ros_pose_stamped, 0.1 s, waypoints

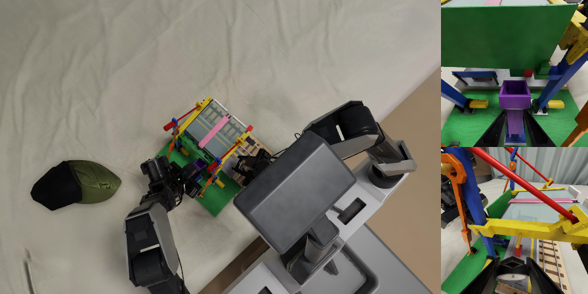R 279 -33 135, 71 27 -65, 36 -93 1, 33. L 358 77 80, 7 -60 -80, -99 -11 -1, 19. Camera 207 104 1060, 15 -14 -98, -67 -74 0
right_pose: {position: {x: 0.2792, y: -0.0332, z: 0.1352}, orientation: {x: -0.894, y: -0.166, z: -0.410, w: 0.073}}
right_gripper: {position: 0.0335}
left_pose: {position: {x: 0.3582, y: 0.0774, z: 0.0799}, orientation: {x: 0.704, y: -0.634, z: 0.239, w: 0.211}}
left_gripper: {position: 0.0188}

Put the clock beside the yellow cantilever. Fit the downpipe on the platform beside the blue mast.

right_pose: {position: {x: 0.2795, y: -0.0333, z: 0.1359}, orientation: {x: -0.893, y: -0.161, z: -0.414, w: 0.076}}
right_gripper: {position: 0.0000}
left_pose: {position: {x: 0.3579, y: 0.0551, z: 0.0816}, orientation: {x: 0.700, y: -0.634, z: 0.245, w: 0.222}}
left_gripper: {position: 0.0000}
